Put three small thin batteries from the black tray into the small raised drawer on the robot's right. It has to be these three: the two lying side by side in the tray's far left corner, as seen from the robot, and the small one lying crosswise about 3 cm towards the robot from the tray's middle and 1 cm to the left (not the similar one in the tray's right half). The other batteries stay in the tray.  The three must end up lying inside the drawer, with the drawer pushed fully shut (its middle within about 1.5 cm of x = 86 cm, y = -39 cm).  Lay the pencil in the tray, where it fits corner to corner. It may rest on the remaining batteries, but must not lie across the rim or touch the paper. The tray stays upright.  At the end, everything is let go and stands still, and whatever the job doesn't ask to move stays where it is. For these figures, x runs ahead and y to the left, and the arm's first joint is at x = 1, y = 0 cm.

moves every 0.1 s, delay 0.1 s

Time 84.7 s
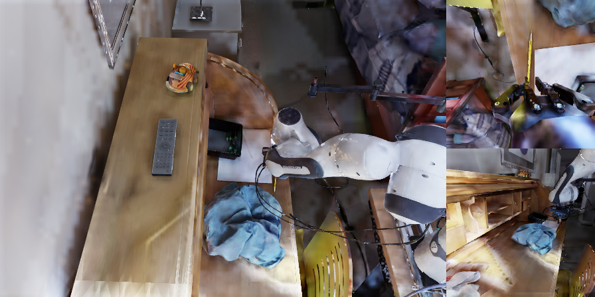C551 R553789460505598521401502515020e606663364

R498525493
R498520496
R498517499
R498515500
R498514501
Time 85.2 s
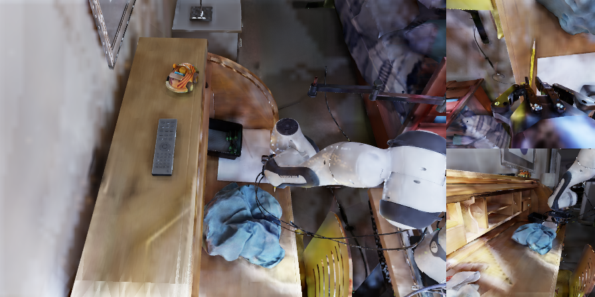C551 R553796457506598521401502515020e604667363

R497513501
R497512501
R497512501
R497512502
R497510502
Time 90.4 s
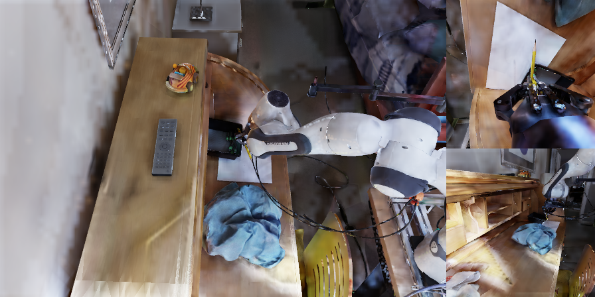C551 R517777479474593525408485463006e605669385

R456495527505482503494
R457496525505483503494
R456500525505483503494
R455504524504482503494
R459517520503485501494
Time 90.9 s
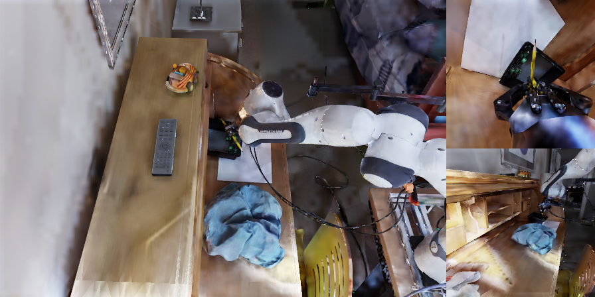C551 R504775489463590524419482444006e604677395

R466526517502489500494
R474527511502492499494
R479529505502495498494
R483526500501496498494
R485523497501497498494
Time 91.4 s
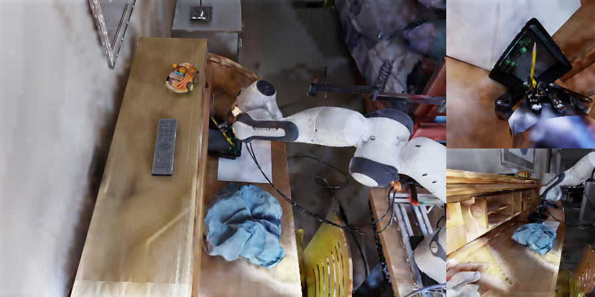C551 R497782495460589523424481438006e604690403

R487520497500497498494
R489516496500498498494
R491514495500498498494
R492513494500498497494
R493513492500498497494
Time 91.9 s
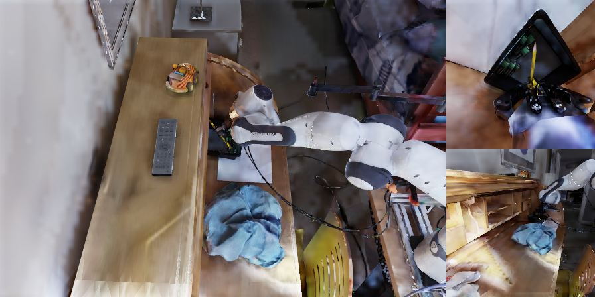C551 R495788497459588523425481437006e603697405

R493514492500499497494
R494513492500499497494
R494510492
R495507492
R495505492
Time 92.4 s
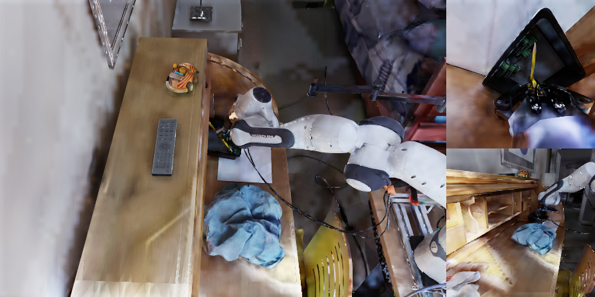C551 R495790497459588523425481437006e603699405

R495504491
R495505491
R496505492
R497504494
R499502498
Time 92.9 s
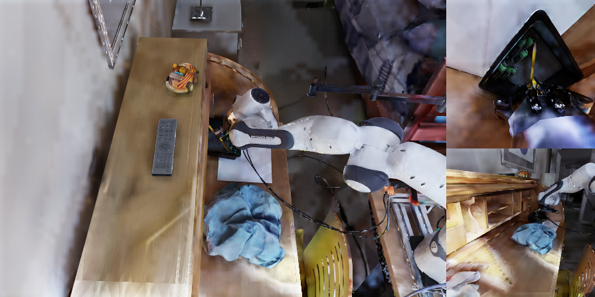C551 R493791495460589521425481436006e603700405

hold
R503499503
R503499502
R502499501
hold
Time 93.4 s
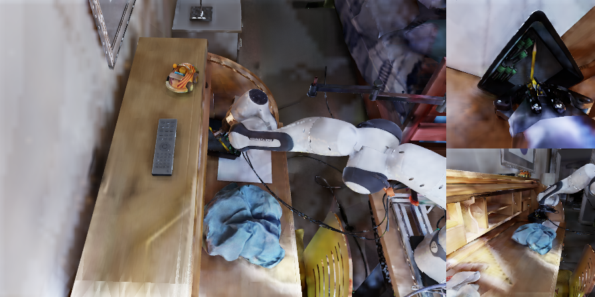C551 R494791495461589522425483436006e603701405

hold
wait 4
R501500500499500500515
R501500500499500500515
R501500500499500500515
R501500500500500500506
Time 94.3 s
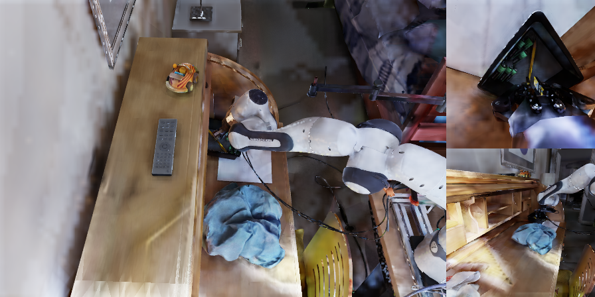C551 R494791495461589522425483436021e603701405

hold
hold
hold
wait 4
R504491498
R507482496
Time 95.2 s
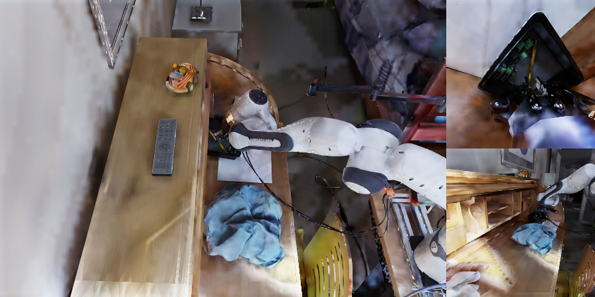C551 R494791495461590522425483436021e603699404

R513468492
R517457487
R520455481501495500500
R523458477501492500500
R525466471503486499505
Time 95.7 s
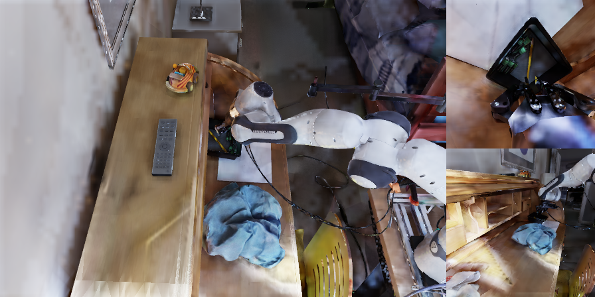C551 R498779494461589523425484435021e604687402

R525473466504482499505
R523479462505478499508
R522483461506476500500
R516487470504482500500
R515488473504483501500
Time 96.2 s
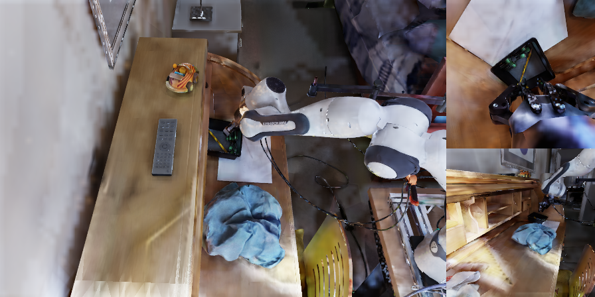C551 R505771484459589519442490419030e608671398

R512488477504484501500
R511488480504484501500
R508490485503488502500
R506490488503490502507
R505491489503491502507
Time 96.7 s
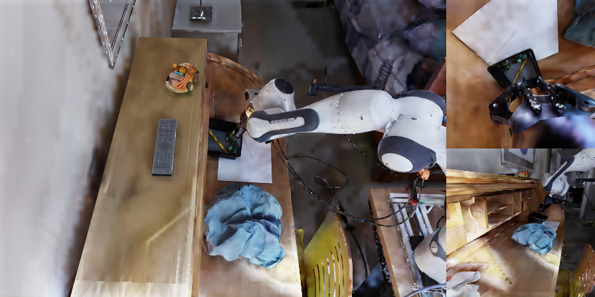C551 R509769478457589515456494410035e613663396

R504491490503491502505
R504491490503491502500
R504491491503491503500
R504491491503491503500
R503492493502493503500
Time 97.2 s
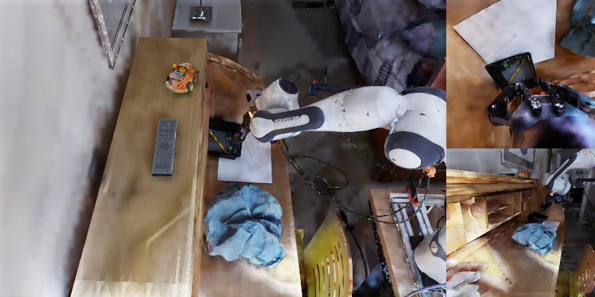C551 R510768475456589513465497406038e615660396

R501492496502496503500
R500493498501498503500
R499494499501498503500
R498495499501499503500
R498495500501499503500
